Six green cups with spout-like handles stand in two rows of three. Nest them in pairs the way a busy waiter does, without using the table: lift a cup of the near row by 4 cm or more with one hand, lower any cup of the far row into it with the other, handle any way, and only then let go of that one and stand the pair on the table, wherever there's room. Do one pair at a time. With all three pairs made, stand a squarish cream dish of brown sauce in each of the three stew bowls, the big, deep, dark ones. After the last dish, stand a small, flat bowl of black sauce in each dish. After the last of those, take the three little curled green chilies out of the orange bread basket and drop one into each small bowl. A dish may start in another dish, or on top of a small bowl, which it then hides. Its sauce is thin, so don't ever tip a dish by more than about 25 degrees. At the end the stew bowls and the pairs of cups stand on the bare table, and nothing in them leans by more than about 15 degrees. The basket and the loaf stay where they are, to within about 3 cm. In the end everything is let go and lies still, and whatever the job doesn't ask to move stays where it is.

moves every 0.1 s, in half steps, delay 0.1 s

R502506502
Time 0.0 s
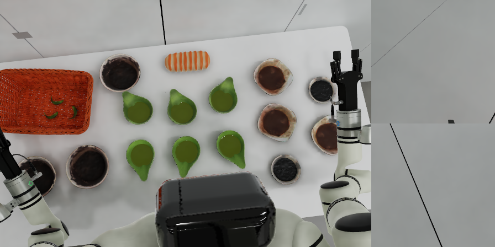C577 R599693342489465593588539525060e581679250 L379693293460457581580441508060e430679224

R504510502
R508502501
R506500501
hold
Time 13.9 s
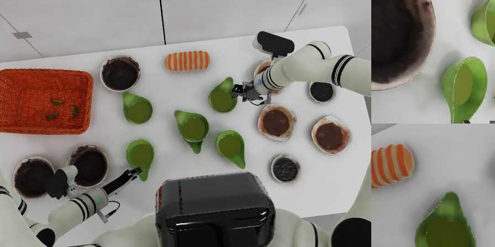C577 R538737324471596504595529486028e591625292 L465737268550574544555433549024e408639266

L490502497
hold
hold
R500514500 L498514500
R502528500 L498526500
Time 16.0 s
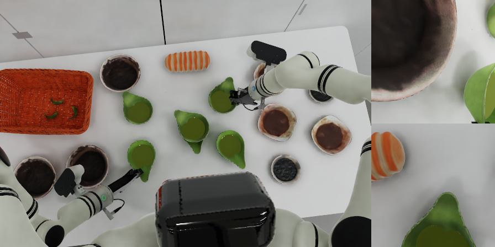C577 R536747323471596503595529485006e589634291 L467745269550574544555433550007e411645265

R472394483504480498496 L547446495500508500494
R456394465502468498496 L565468491502512502494
R428412445502456500496 L564482487500510498494
R419434434502450500496 L545492491500508498494
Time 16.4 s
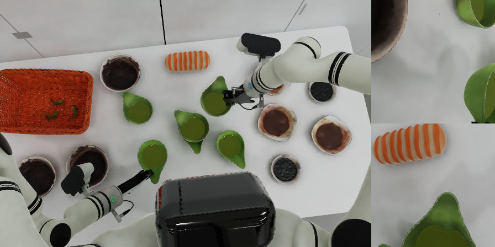C577 R528727316471596499596529502006e589622293 L477736268552575541559433546007e413641269

R407466417500444500496 L521498496
R399488414502442500496 L508498497
R405498415500444500496
R412498424500450500496
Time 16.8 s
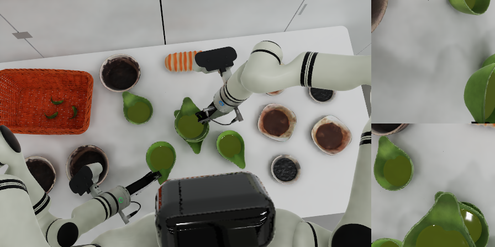C577 R510721300473596488588529538006e578620296 L481735267554574540560433545007e416642271

R440500447500466500496
R460500463500478500496
R485500486500490498496
R494498495
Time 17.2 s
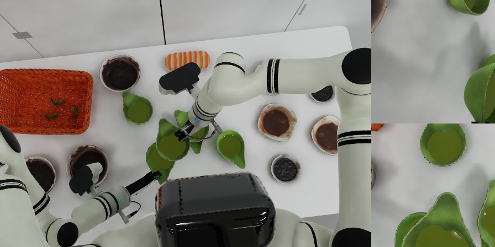C577 R499721290476596483577529556006e567622298 L481735267554574540560433544007e416642271

hold
hold
hold
R487500488
R474504479
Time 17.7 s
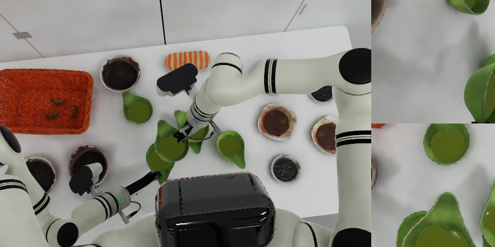C577 R498721290477596483577529557006e565623298 L481735267554574540560433544007e416642271

R461512467498498500496
R456518461
R469528472
R485534486498498500496
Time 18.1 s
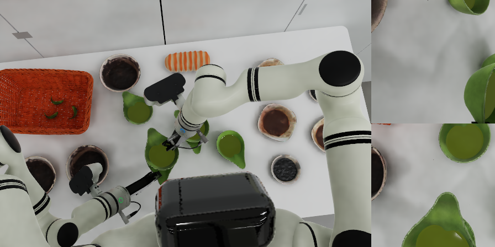C577 R491723284477596482577529557006e559625298 L481735267554574540560433544007e416642271

R496532496
R499530494
R500516496500500500514
R502504496
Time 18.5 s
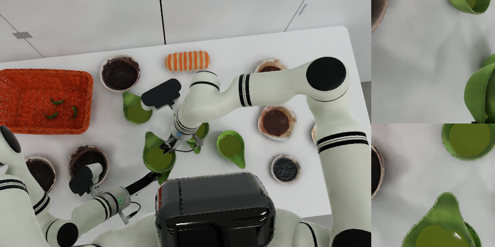C577 R490729284477596481577529557006e557629298 L481735267554574540560433544007e416642271

R502498496498500500507
hold
R504486502
R507472507
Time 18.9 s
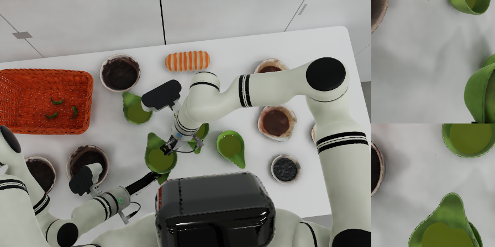C577 R490729283477595481577530557016e558629298 L481735267554574540560433544006e416642271

R523466509500504504500
R537464508499510506500
R570492506499524512500 L500510500
R590518502496532520500 L500522500
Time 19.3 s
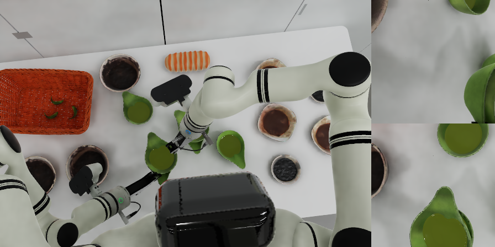C577 R495722283472594481578534553015e568627297 L481735267554574540560433544006e416643270

R621538498494542521509 L500540498
R629540499493548525509 L502550496500500496494
R638542494491548527506 L503544494
R640544492489552527500 L503536492
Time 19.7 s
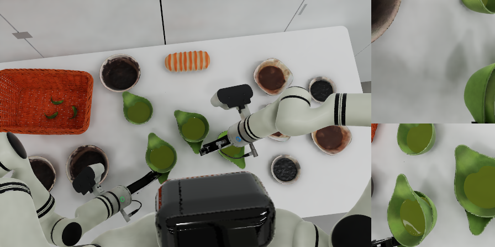C577 R517728283451586488581550530023e601631283 L481743268554573541559432544006e417647268

R628540486487550523500 L501528494
R617538483486546519500 L500522496
R579528479486534515500 L500512496498500500514
R547520477489522511500 L500502496
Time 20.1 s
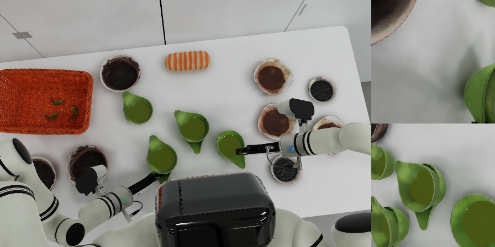C577 R541735283436577501577564505024e621638254 L481749267555573541559432544007e417651267

R515506488495510506500 L498500496500500500507
R505504493 L496500498
R498500496 L489492493
L481482488
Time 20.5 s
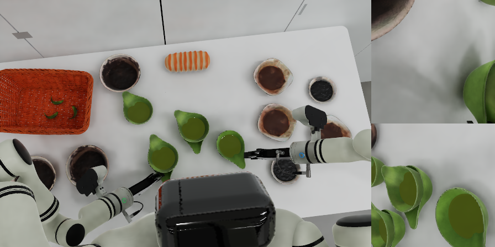C577 R544737281433574503574567497024e622640246 L481748267555573541558431544016e417651266

L471472489498498504500
L465464492498496504500
L463466526491486507512
L464472554486478513512
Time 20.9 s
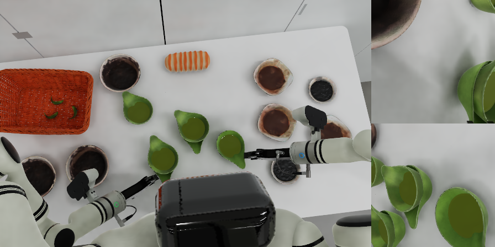C577 R544737281433574503574567497024e622640246 L477742265553575540558433547018e415645268

L460476590482470518508
L452482605475464521500
L448486619477462524500
L450494619475460523500
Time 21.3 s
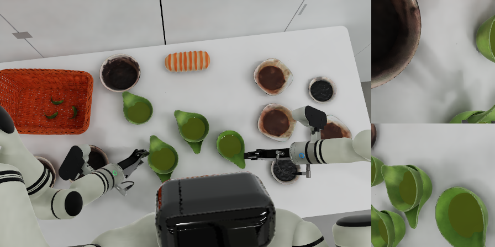C577 R544737281433574503574567497024e622640246 L469738282534586537550450570028e421626278

L457496608478464520500
L469492595482470516500
L479496562486478513500
L490496537491488507500
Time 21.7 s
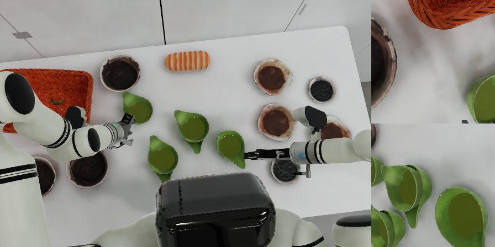C577 R544737281433574503574567497024e622640246 L460737303514594530536467587028e436608284

L495500509494494503500
L496500504
L496502496
L496502498
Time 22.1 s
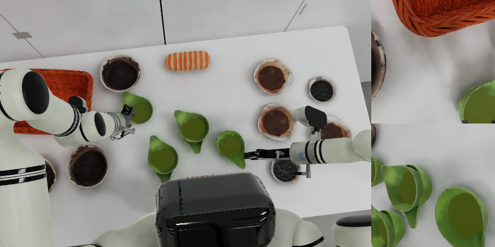C577 R544737281433575503574567497024e622640246 L460737306511596528533470590028e442606284

L496502498
L496502498
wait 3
R500512500 L500514500
R500524500 L500528500
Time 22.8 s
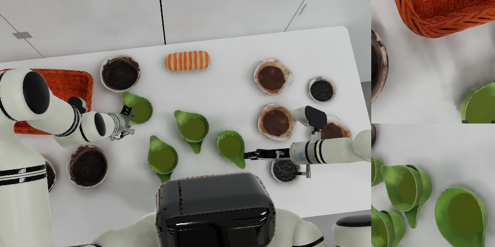C577 R545737281433575503575567497024e622641246 L459738306510596527533471590028e442607284

R494542499500498502500 L502548498
R488554499 L506562501
R476542497 L508554499
R470528499 L508538497
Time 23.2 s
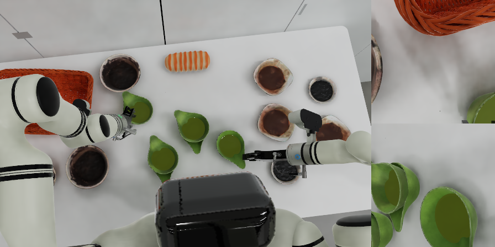C577 R544746281433575503575567498024e619648245 L459747308510596528533471590028e442615285

R480516502 L506520499500500500494
R489506505 L504510498500500500494
R496504504500498500486 L502504500500500500484
R496504504500498500486 L500504500500500500487
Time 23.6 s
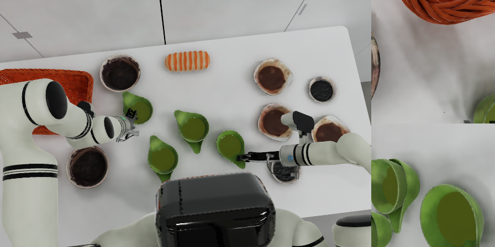C577 R541749280433574502574567497021e617652246 L460751308510596528533471590021e443619285

R496500502500498500482 L500502498500500500482
R498500500500500500490 L500502498500500500489
hold
hold
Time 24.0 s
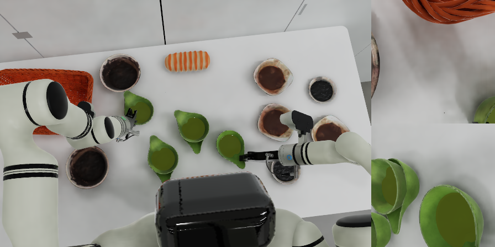C577 R541749281433574502574567498004e617652246 L460751308510596528533471590005e443620285

R498484502 L501488490
R498470502 L502474482
R500448516 L507442471500502498496
R501434530 L514416465502504498496
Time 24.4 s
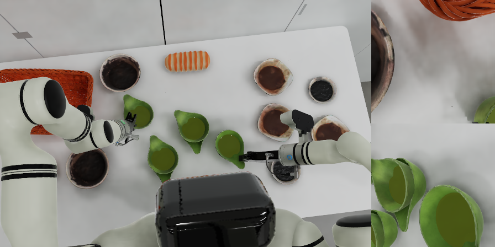C577 R540745280433574501574567497004e618649247 L460748303510596526533472590005e444616285

R494450570 L536402488502516500496
R489474597502502498497 L555398516504528500496
R477482612 L584406536504546498496
R472486605 L604418538502558498496
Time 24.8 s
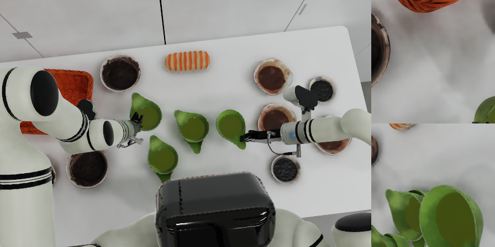C577 R539737296434575503575566496004e618646255 L469729300514596524547472584005e449599283

R475488578500500502497 L624448546504566498496
R476490548 L632478543502572500496
R488498519 L623496532500568502496
R493496509 L612502525498562502496
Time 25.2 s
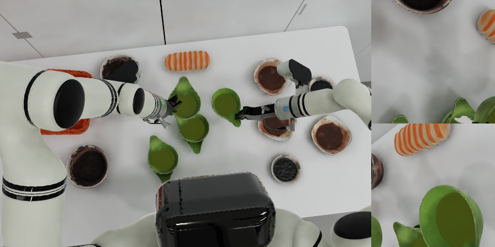C577 R536735310434575503575567496004e612648265 L494720310525595516580470552005e459593280

R496498500 L575504513498544500496
L546506505498526500496
L518506498498512502496
L508502499
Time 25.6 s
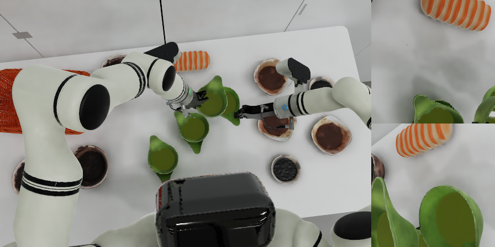C577 R535735310433575503574567496004e611649265 L508721313528596509591471528005e464600281

hold
hold
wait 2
L512500503
L521502508
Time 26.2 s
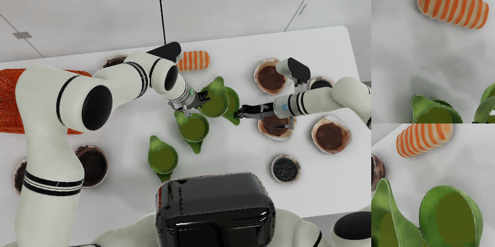C577 R535735310433574503574567496004e611649265 L509721313528596508592471527005e465601281

L539508514
L551512516498500502496
L543522509
L530530501
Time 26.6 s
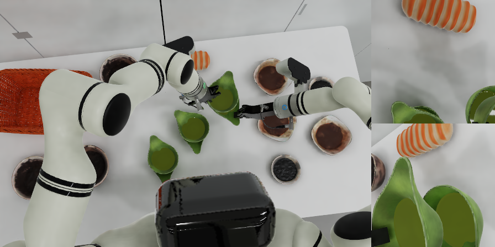C577 R535735310433574503574567496004e611649265 L517722317527596509592471527005e470606281

L515532496
L506530497
L500528498
L498526498
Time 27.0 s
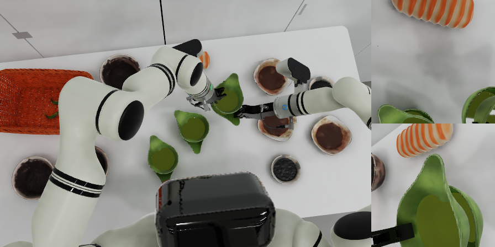C577 R535735310433574503574567496004e611649265 L520728318527596508592472527005e473612281

L498514496498500500514
L499504494
L498498496500500500507
L500496500
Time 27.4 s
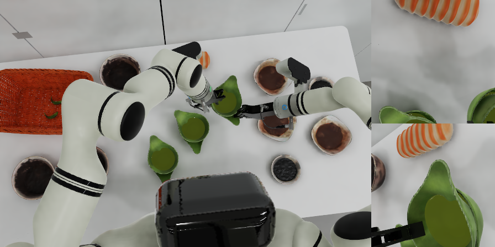C577 R535735310433574503574567496004e611649265 L519730317527596507592472527016e473614281

L498480504
L494468501
L478456501
L462450500500498498500
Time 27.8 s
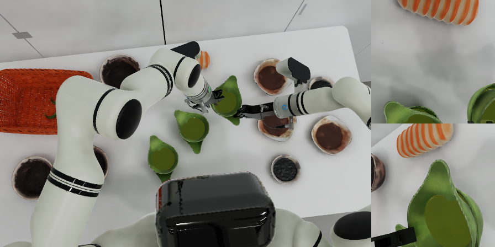C577 R535735310433574503574567496004e611649266 L518727316527596507592472527015e471610281

R495508507 L428460500503498494500
R490516513 L399474501505498491500
R490536513498502500497 L375482498503496488508
R493554507 L369482497503494488508
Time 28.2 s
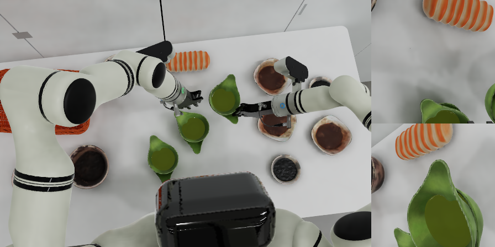C577 R534738312433574504574567495004e609651267 L502721313531595507592468525016e456601282

R494550499 L364484496505492489505
R492538497 L364484496505494489500
R496530500 L360486494503494488500
R498524498 L358488490501494490500
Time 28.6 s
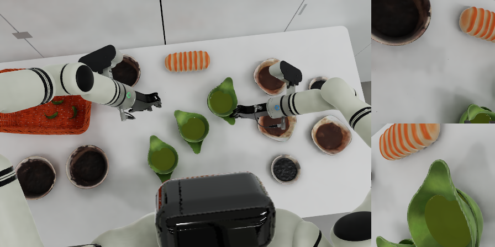C577 R534747313433574503574567495004e604657267 L476718312539592511588460524022e426599278

R500512498500498500514 L369490487501494492500
R502502498500500500506 L381490488501494492500
R502498500498500500510 L415494490501494494500
R506500501498500500505 L445498492500494496500
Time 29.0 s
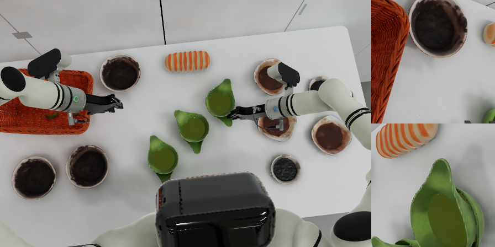C577 R533748312433574503574567495012e602658267 L452715309544589513586454524022e406602266

R514492502500500498505 L480498496
R520482498 L490500501
R538474502503498492500
R548470503506496487500
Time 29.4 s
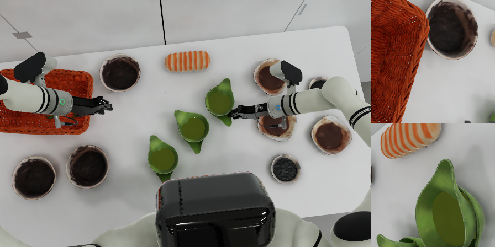C577 R535745313433574503574567496016e604656268 L447715309545588514585453525022e402603263

R545482513513486471506
R540498521517480458506
R530494534526474451500
R534492538528470445500
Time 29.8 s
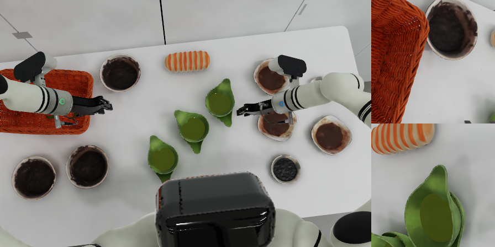C577 R542742314451587503587549509021e607647272 L447715309545588514584453525022e402603263

R533490542530468445500
R529486546530466445500
R528488539528466445500
R522488539528466445500
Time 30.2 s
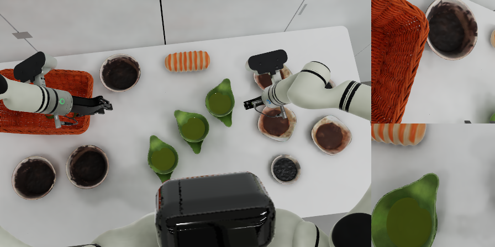C577 R549741321487598515594507534022e599636284 L447715309545588514584453525022e402603263

R520490537526468445500
R518490536526468445500
R516490534526466447500
R516490534526468447500
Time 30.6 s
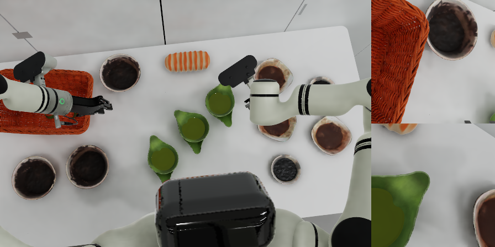C577 R555739328521592534578463551022e582637293 L447715309545588514584453525022e402603263

R515490530524472450500
R509492527521474456500
R506494519516482470500
R501496510510488481500
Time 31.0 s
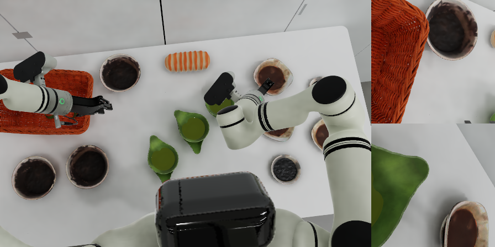C577 R559738333541574553549433555022e566643294 L447715309545588514584453525022e402603263

R501498506505494493500
hold
R502498504
R504498504
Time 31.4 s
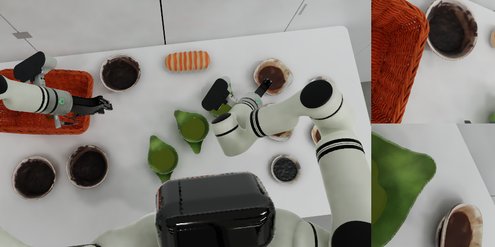C577 R559737334543570557543429555022e563645293 L447715309545588514584453525022e402603263

R504498504
hold
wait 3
R498516498
R498532498500502498500
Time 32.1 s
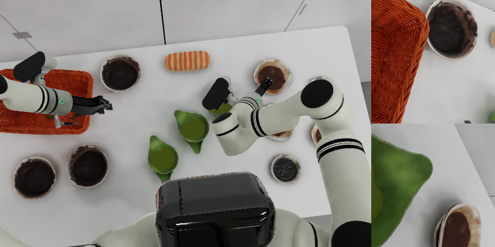C577 R559738335543570557543428555022e562646293 L447715309545588514584453525022e402603263

R495554493
R491564491498500498500
R498546498
R505522507
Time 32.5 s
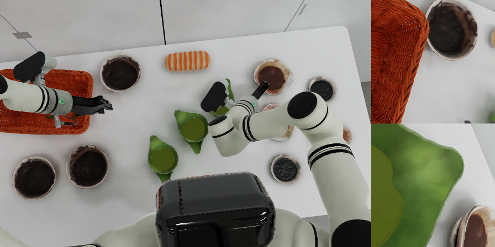C577 R559747335545569557543428554022e559652290 L447715309545588514584453525022e402603263

R513508514500502500493
R511506509500502500493
R506508503500500500489
R504510500500500498492
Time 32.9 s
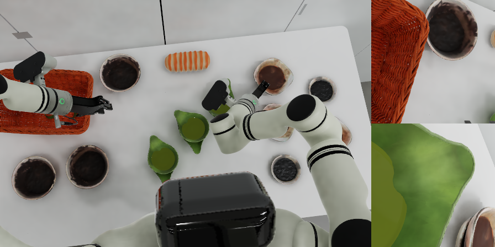C577 R560749337545569557544428554014e559653289 L447715309545588514584453525022e402603263

R502510498500500498488
R498510496498498500493
R498506498
R498504498
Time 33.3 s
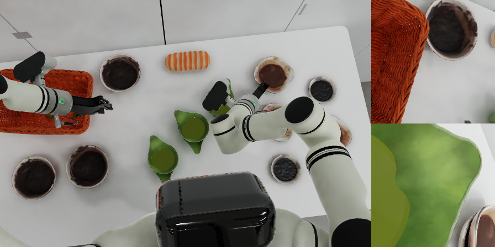C577 R561750337545569557543427554003e559654288 L447715309545588514584453525022e402603263

R498490498
R498478496
R492444501500498500498
R485418506502494498498
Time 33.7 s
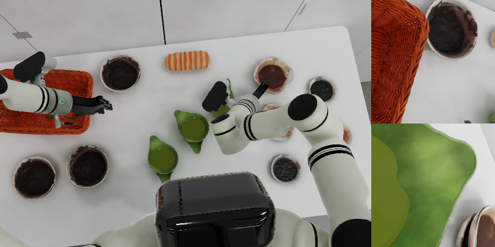C577 R560747336544570556543429555003e560652290 L447715309545588514584453525022e402603263

R456418515504478498498
R428432514502466500498
R398446512502454500498
R384450515504448498498
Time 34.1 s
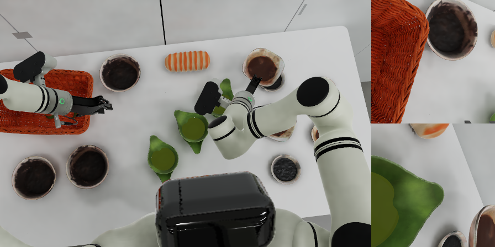C577 R548734337533570564532428562003e560642294 L447715309545588514584453525022e402603263

R374466510502444500498
R370474509502444500498
R370484509502444500498
R366490507502442500498
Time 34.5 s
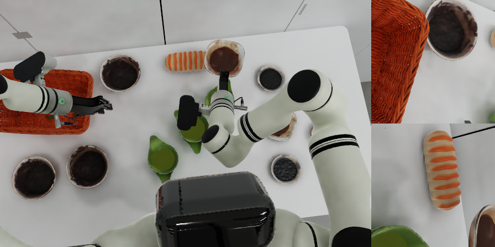C577 R523727339505569572505428569003e554636296 L447715309545588514584453525022e402603263

R367496503502442500498
R367496505502442502498
R367504505500442500498
R371508505502442500498
